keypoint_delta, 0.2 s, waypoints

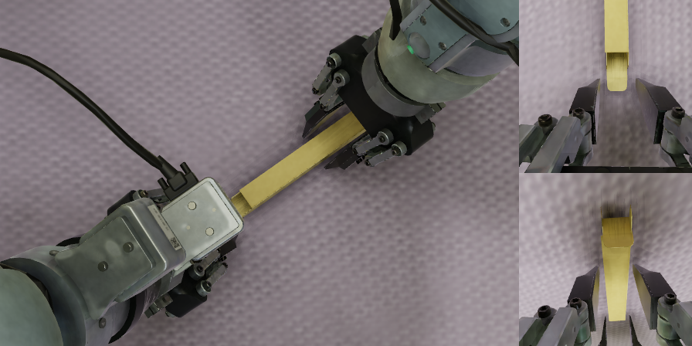R 50 691 86, -34 91 -25, 58 0 -81, 30. L -33 690 27, 39 88 27, 58 0 -82, 30. Camera 706, 0 100 9, 100 0 0

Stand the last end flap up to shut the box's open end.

R500505499503499496497499504 L500506500496500505503500495
